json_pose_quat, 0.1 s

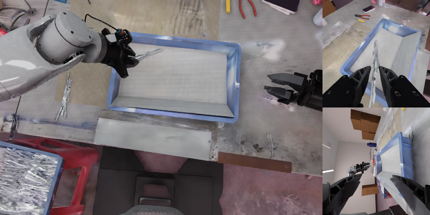R 404 -288 199, 31 92 -23, -4 -23 -97, 78. L 452 114 174, 27 -49 -83, -87 -49 1, 20. Camera 150 16 850, 23 0 -97, 10 -99 2
{"right": {"position": [0.404, -0.288, 0.199], "rotation": [0.610, -0.777, 0.115, -0.109], "gripper": 0.078}, "left": {"position": [0.452, 0.114, 0.174], "rotation": [0.150, 0.827, -0.480, 0.252], "gripper": 0.020}}

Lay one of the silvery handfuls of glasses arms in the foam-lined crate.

{"right": {"position": [0.404, -0.289, 0.199], "gripper": 0.079}, "left": {"position": [0.455, 0.099, 0.175], "rotation": [0.161, 0.810, -0.504, 0.253], "gripper": 0.000}}
